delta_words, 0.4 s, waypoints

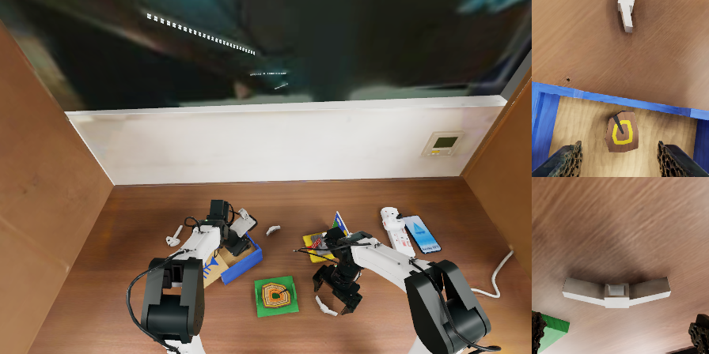R 173 831 271, -23 94 -25, 72 0 -69, 87. L -103 805 456, 36 87 34, 68 1 -73, 43. Camera 882, -2 72 69, 100 3 0

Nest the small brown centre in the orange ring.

R up 1 tipaway 0 open 1 L down 12 tipaway 0 close 1
